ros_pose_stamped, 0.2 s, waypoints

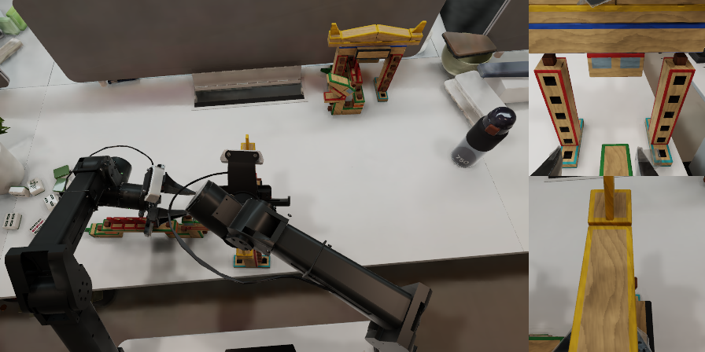R 344 0 255, 72 -5 -69, -7 -100 0, 31. L 352 137 185, -9 -96 -25, -100 9 0, 44. Camera 39 -28 903, 46 -1 -89, -7 -100 -2
right_pose: {position: {x: 0.3443, y: 0.0002, z: 0.2552}, orientation: {x: 0.919, y: -0.033, z: 0.392, w: 0.014}}
right_gripper: {position: 0.0314}
left_pose: {position: {x: 0.3516, y: 0.1368, z: 0.1853}, orientation: {x: 0.532, y: -0.585, z: 0.413, w: 0.453}}
left_gripper: {position: 0.0436}

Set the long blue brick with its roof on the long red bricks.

right_pose: {position: {x: 0.3444, y: 0.0003, z: 0.2550}, orientation: {x: 0.919, y: -0.034, z: 0.393, w: 0.013}}
right_gripper: {position: 0.0190}
left_pose: {position: {x: 0.3515, y: 0.1368, z: 0.1854}, orientation: {x: 0.532, y: -0.585, z: 0.412, w: 0.453}}
left_gripper: {position: 0.0445}
